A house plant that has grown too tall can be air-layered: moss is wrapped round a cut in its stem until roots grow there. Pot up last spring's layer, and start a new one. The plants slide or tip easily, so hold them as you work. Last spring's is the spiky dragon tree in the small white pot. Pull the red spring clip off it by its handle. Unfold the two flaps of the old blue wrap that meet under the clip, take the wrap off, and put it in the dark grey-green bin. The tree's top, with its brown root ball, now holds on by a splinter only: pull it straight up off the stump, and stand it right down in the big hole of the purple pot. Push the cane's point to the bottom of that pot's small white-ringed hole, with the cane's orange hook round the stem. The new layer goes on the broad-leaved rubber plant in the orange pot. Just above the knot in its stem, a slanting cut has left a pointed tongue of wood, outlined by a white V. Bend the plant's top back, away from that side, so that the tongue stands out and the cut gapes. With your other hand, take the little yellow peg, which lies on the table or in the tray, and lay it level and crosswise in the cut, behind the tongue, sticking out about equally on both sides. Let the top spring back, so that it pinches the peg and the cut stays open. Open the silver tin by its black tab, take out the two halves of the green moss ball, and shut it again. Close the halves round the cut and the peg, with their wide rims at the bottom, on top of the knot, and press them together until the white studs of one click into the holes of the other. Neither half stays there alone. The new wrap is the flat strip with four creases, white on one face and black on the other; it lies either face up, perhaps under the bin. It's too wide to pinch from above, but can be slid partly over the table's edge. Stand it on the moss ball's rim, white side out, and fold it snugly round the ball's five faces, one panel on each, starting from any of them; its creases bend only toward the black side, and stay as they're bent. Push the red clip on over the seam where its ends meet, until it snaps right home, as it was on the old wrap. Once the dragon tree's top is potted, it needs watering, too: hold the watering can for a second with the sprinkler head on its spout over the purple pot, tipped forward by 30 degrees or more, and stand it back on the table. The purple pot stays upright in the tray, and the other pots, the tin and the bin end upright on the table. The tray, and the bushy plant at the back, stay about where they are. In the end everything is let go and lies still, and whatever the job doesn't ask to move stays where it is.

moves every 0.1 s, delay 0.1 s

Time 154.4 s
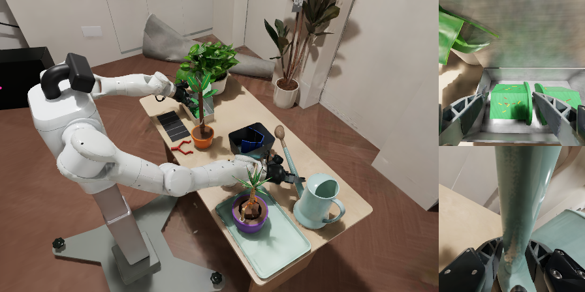C548 R584749425597523494511432428028e458704395 L464764570565569532544500410078e349704523

R500499501500500500474 L500502500500500500480
L500501499500500500489
L500501499500500500491
L500501499500500500491
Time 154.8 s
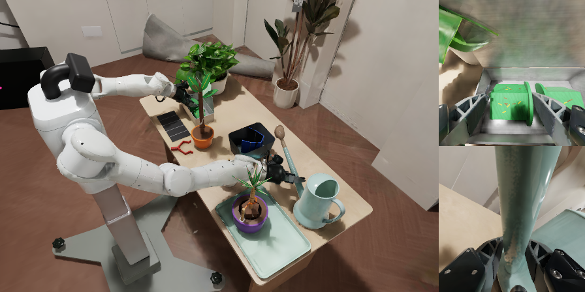C548 R584749425597523494511432428028e458704395 L464765570565569532544500410068e349705523

L500501499500500500491
R500498501
R500496501
R500493500 L500498499
R501490498 L500496499
R501487498 L500488500
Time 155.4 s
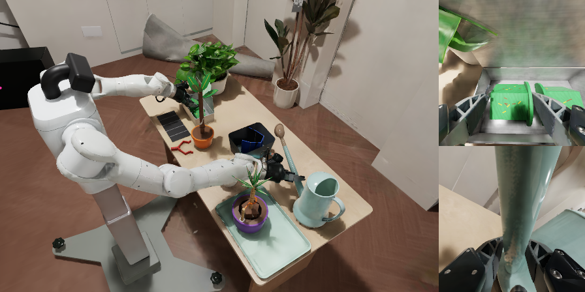C548 R584748426597523494512432428028e458704394 L464764569565569532544500410068e349704523

R501485498 L499481501
R501483498 L496473500
R501483497 L493469498
R501486498 L493470489
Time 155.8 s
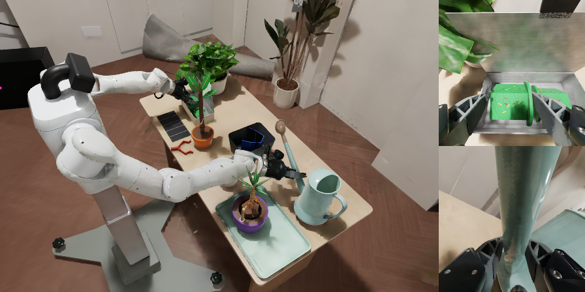C548 R584742426597523494512432428028e458705390 L462755568564570531544500410068e346703523

R501490498 L493472480
R501495498 L496484483
R501497497 L498490481
R501498498 L497494472e491497499
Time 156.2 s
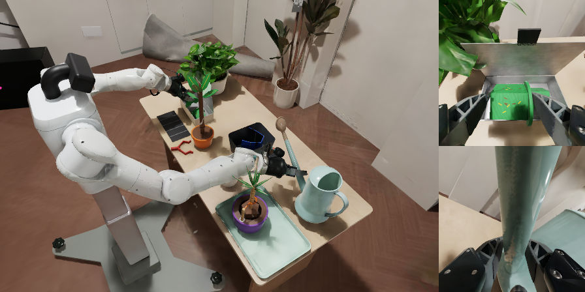C548 R584740426597523494512432428028e458705389 L460748561564569533545501411068e342702523

R501498498 L499494462e491498499
R501498498 L498496478
R501498498 L499497478
R500498498 L498497471
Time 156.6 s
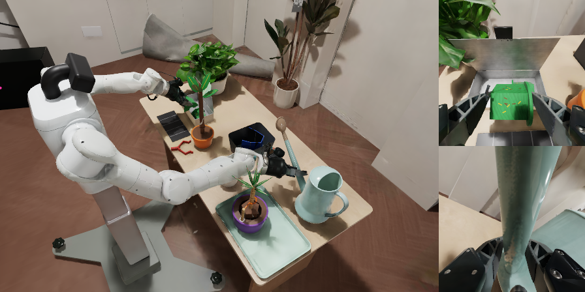C548 R584740426597523494512432428028e458705389 L459747551564569533545501411068e339702522

L500496461
L500498474e498499500
L500498474e499498501
L499497471
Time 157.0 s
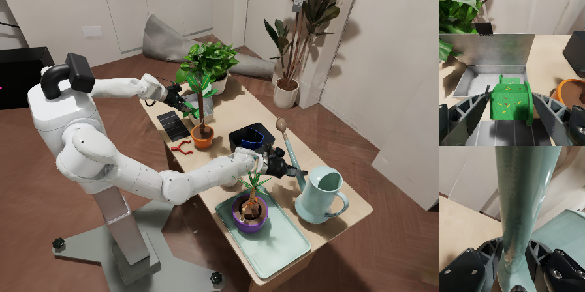C548 R584739426597523494512432428028e458706389 L458746539564569533545501411068e339705519

L501497461
L500498473
L501498473499502500490
L500497469e505506495
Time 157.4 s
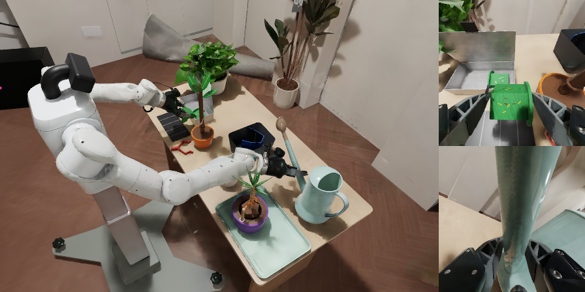C548 R584739426597523494512432428028e458706388 L458745527564569532544500410068e339708516

L501496462e507509493
L502496474
L504497473
L505497470
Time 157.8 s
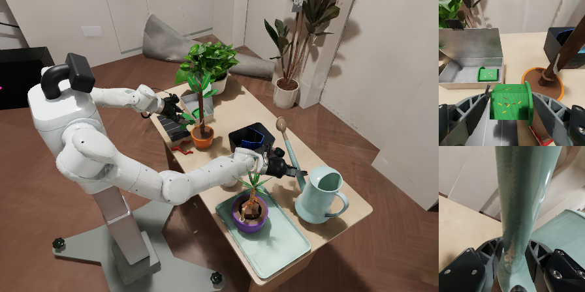C548 R584739426597523494511432428028e458706388 L458745515564570532544500410068e342712513

L506496461
L504497475e510506496
L507499475500502499490e512506496
L509501471
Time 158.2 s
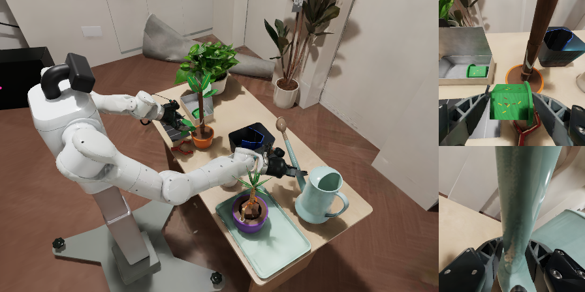C548 R584739426597523494511432428028e458706388 L460743503565569532543500410068e347717508

L510503462
L507502476
L509505478
L512508474
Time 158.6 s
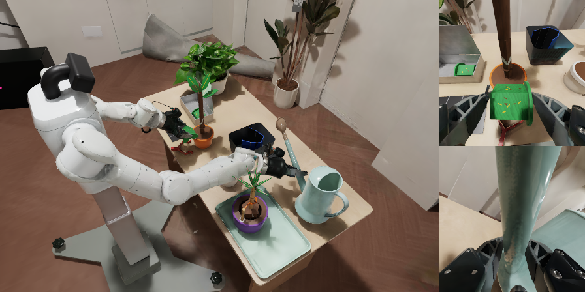C548 R584739426597523494511432428028e458706388 L463745491565569531543500410068e353721502

L514511466
L509507479
L510510481
L515514478e512508477
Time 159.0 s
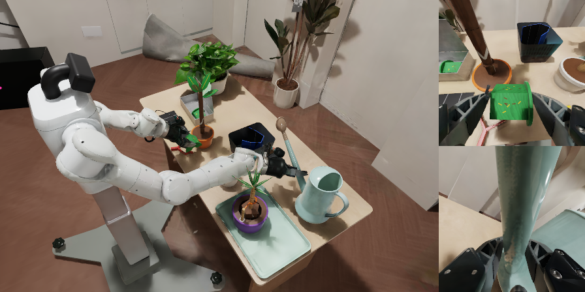C548 R584739426597523494511432428028e458706388 L468748481566569531543500410068e359724494

L517518471e514509472
L510513480
L508514486
L510516488
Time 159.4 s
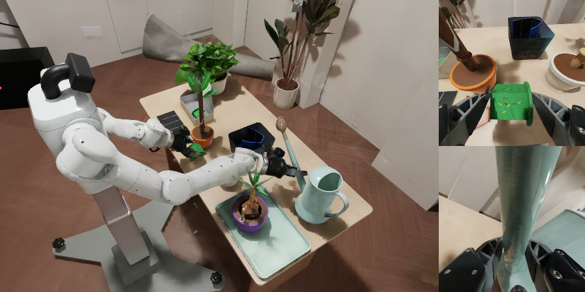C548 R584739426597523494511432428028e458706388 L473754473566569531543500410068e363727487

L509517486e505503485
L507512490e502503485
L504512494
L502512498
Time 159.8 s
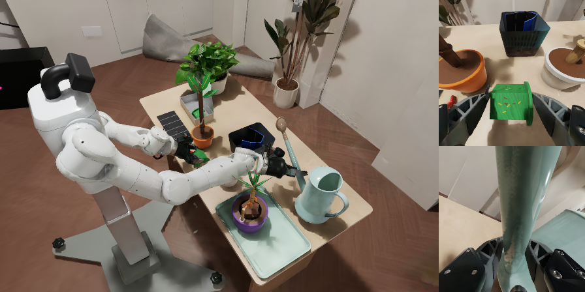C548 R584739426597523494511432428028e458706388 L476760468565569531543500410068e365728483

L501510499
L501508499
L502507499
L502505500
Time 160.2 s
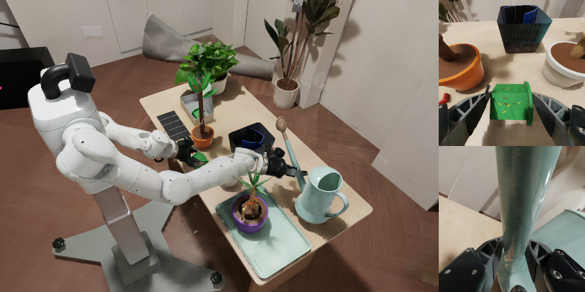C548 R584739426597523494511432428028e458706388 L476763467565569531543500410068e365728483

L501505500e497501495
L501506500e496501495
L499507500
L500502501
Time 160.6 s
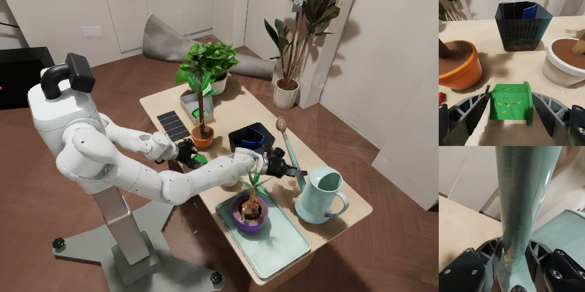C548 R584739426597523494511432428028e458706388 L477765467566569531543500410068e365728481

L500502501
L500502501
L500502501
L500502501
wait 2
R502492501 L499501501500501501514
R503484502500502500490 L499501501500501501513
